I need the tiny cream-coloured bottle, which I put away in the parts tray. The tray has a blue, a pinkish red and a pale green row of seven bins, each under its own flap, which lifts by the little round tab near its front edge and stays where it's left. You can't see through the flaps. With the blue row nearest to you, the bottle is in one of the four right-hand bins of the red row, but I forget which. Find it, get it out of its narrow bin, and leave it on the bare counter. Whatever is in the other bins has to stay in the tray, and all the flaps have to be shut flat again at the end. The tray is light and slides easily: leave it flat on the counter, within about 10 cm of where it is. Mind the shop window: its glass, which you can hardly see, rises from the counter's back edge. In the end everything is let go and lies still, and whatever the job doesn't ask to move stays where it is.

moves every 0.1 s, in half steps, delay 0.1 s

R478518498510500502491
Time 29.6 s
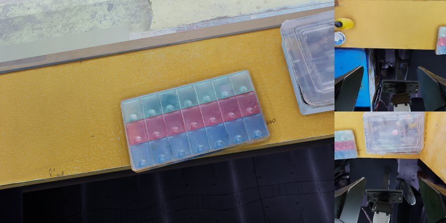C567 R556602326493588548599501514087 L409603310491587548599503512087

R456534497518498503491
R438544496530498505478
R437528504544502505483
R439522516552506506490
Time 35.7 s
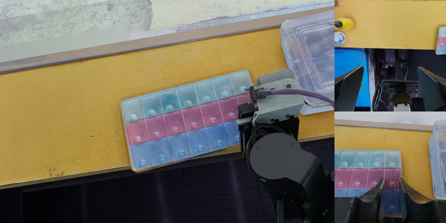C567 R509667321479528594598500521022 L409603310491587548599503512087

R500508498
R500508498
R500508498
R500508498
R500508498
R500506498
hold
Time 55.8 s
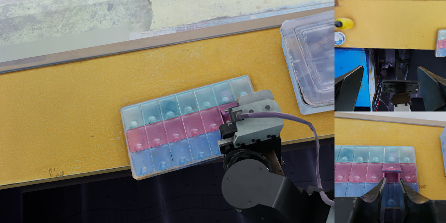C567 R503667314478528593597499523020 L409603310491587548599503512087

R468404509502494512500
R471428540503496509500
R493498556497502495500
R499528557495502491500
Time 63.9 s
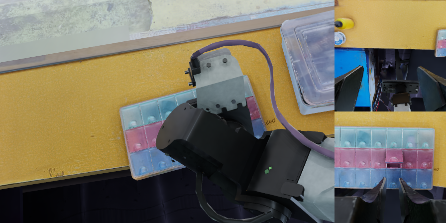C567 R495663309481565573597500525020 L409603310491587548599503512087

R480460537568510527500
R478454537568510531500
R486458534555510525500
R493458529541510519500
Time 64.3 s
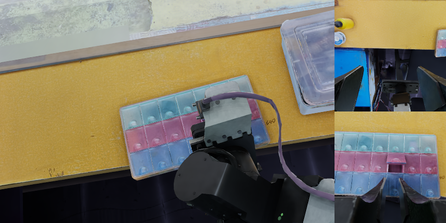C567 R495668309476543587596500527020 L409603310491587548599503512087

R496456526530510515500
R499464520523510510500
R504476515518508503500
R508484511516508501500
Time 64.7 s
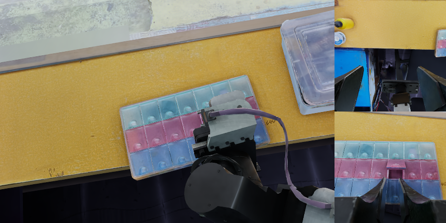C567 R494667311475535590597502526020 L409603310491587548599503512087

R511488510514508498500
R511490510514508498500
R509486510514506498500
R507484509512506500500
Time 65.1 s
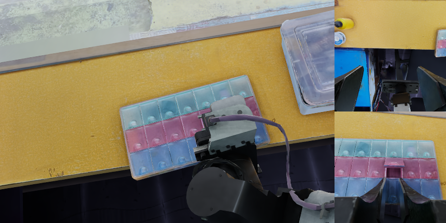C567 R495669311476533591597500525020 L409603310491587548599503512087

R509484508511506498500
R507484507509506497500
R509484508509506497500
R509484508509506497500
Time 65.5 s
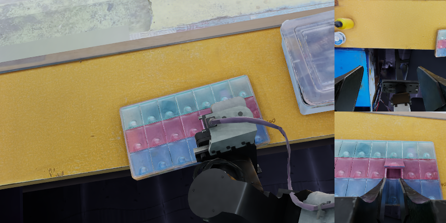C567 R495669312476532592597501525020 L409603310491587548599503512087

R509484508509506497500
R507484507508506499500
R503486505506504501500
R502490502
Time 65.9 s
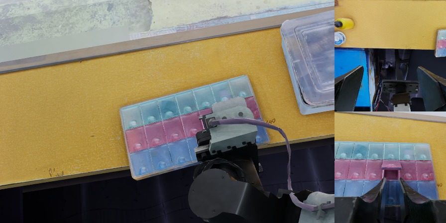C567 R496668312478530593597498523020 L409603310491587548599503512087

R500494502
R498494500
R498496500
hold
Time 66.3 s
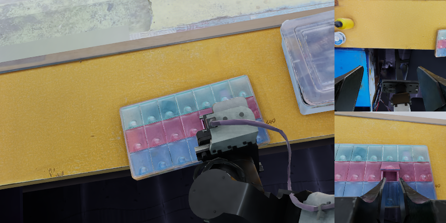C567 R496667312479529593597498523020 L409603310491587548599503512087

hold
hold
hold
hold
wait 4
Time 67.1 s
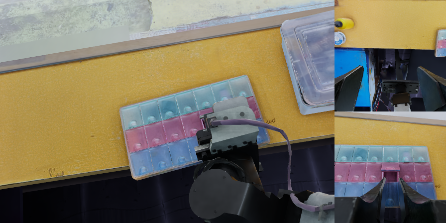C567 R496667312479528593597498523020 L409603310491587548599503512087

R485460491499496506500
R472416483500492510500
R464412508500492512500
R461434538501494508500
R478496557499500496500
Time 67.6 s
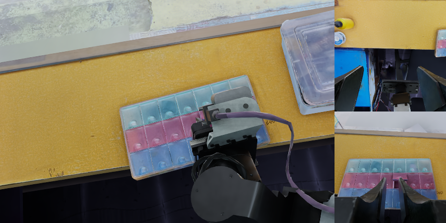C567 R491651313474522594596510525020 L409603310491587548599503512087

R490528561498502489500
R495550530497500493500
R495552503498498502500
R493536493499498506500
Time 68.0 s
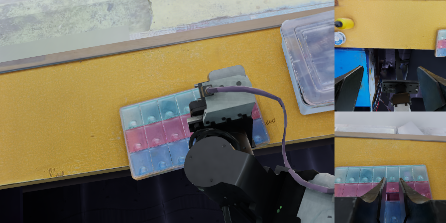C567 R493658319479526594598503521020 L409603310491587548599503512087

R498544486497496504500
R493544481499496506500
R495552481499496504500
R499558484498498500500
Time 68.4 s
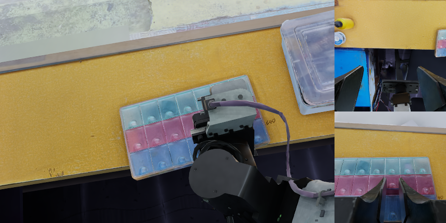C567 R494667316477528593597501524020 L409603310491587548599503512087

R510554489495502493500
R520556491492504485500
R511510494492502489500
R496464497494502497500
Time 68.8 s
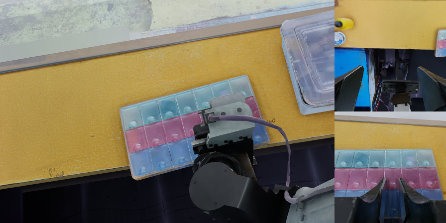C567 R494669316478526594598502522020 L409603310491587548599503512087

R474444496495502503500
R448434496500500512500
R440474492499500508500
R451510492498500502500
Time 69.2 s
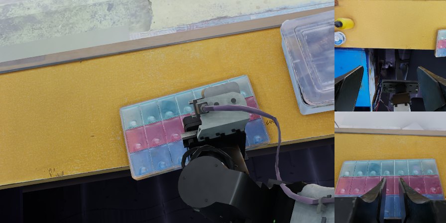C567 R487658315475524594597508524020 L409603310491587548599503512087

R466524496
R486532500497504493500
R498526502499504494500
R504524503499504494500
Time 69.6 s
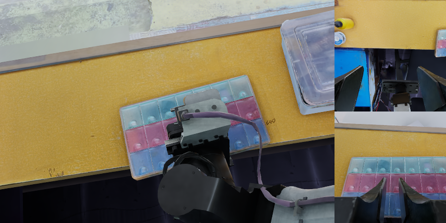C567 R485662313475526593597505524020 L409603310491587548599503512087

R506524501499502494500
R506524501499502494500
R510526500499502492500
R512530500499502492500
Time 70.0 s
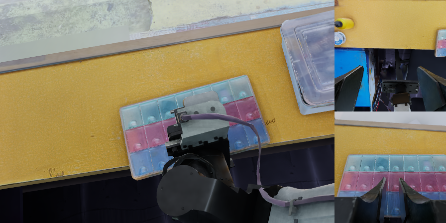C567 R485664313476527593597503524020 L409603310491587548599503512087

R512530498500502490500
R510526500499502492500
R508520501501502494500
R506514501
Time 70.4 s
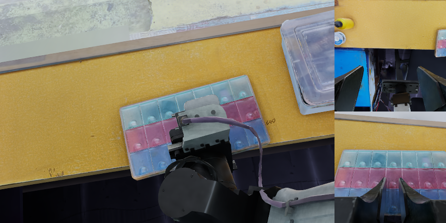C567 R486666313477528593597501524020 L409603310491587548599503512087

R506514501
R506512501
R506512501
R506510501
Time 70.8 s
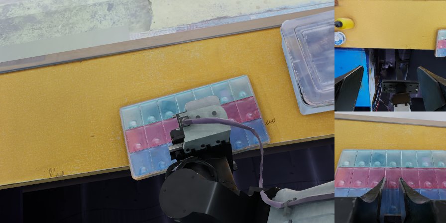C567 R487667313477528593597501524020 L409603310491587548599503512087

R502506500
hold
hold
hold
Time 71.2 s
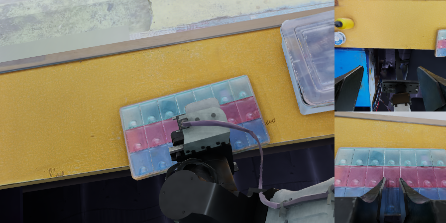C567 R487668313478528593597499523020 L409603310491587548599503512087

hold
R500512500
R500522500
R500520500498500500486
R500514498498500498486
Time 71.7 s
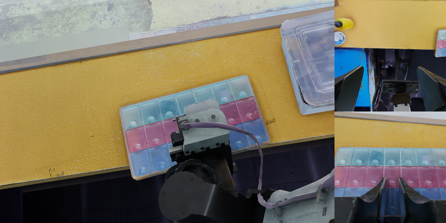C567 R487669313478527594597500522018 L409603310491587548599503512087

R501514496497498495492
R501514496494496497500
R501514496494496497500
R501514496495496495500
R501512494487494492500
R501510492478494488500
R500504490470492487500
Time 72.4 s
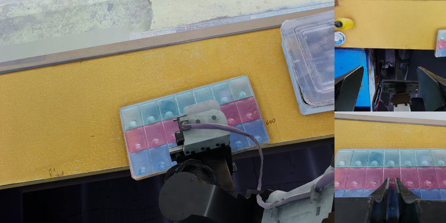C567 R487669314479528594598500522009 L409603310491587548599503512087

R500504488464490484500
R504500490456492485500
R503494492452494486500
R505490493447494487500
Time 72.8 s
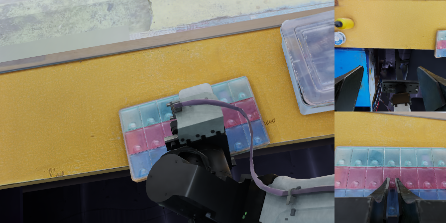C567 R486668314479541589597498524009 L409603310491587548599503512087

R506486491447496489500
R508494491445498487500
R512500490443500487500
R512498490443500487500
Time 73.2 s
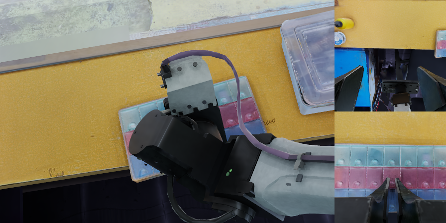C567 R486667315482562576597498525009 L409603310491587548599503512087

R511494492445502489500
R509492495447502489500
R508488499451502490500
R505484507459502491500
